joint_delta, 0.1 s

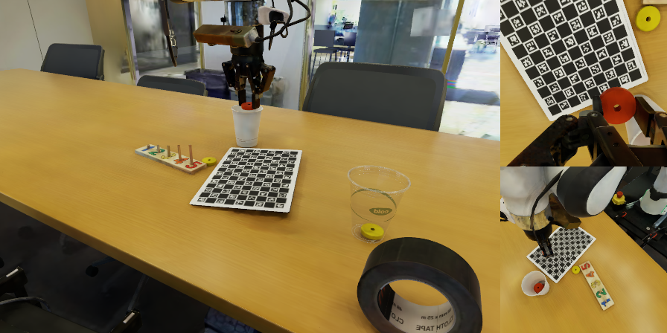R joints -3 27 -3 -94 1 127 8, 695 -73 155, 7 -2 -100, 26 97 0, 37. Camera -9 -370 352, 83 35 -43, 39 -92 1

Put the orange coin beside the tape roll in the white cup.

R510581507631506454516463
